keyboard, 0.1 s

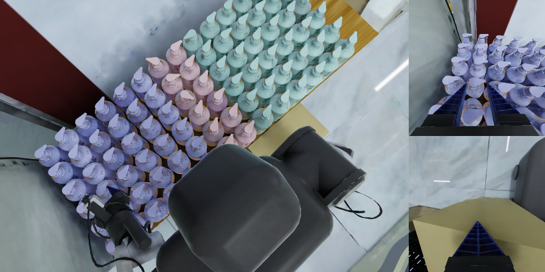R 467 1372 132, 30 95 8, -68 27 -68, 0. L -332 970 -24, -61 59 53, 66 0 75, 50. Camera 1230, 0 99 17, 100 0 0

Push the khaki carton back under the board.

R> a4 w4
